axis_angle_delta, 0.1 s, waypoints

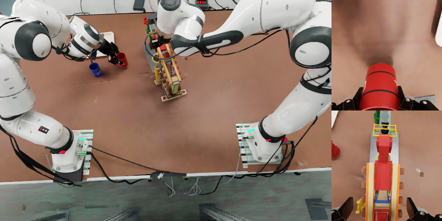R 428 -8 267, 31 7 -95, 30 -95 3, 90. L 522 264 71, 2 -50 -87, 100 4 0, 60. Camera -257 11 1030, 39 -1 -92, -5 -100 -1

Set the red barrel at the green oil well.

right position: 0.0 0.1 0.0; rotation: -0.06 0.84 0.54 0.6; gripper: 9.0
left position: 0.1 -1.7 1.7; rotation: -0.55 -0.75 -0.37 0.5; gripper: 2.0
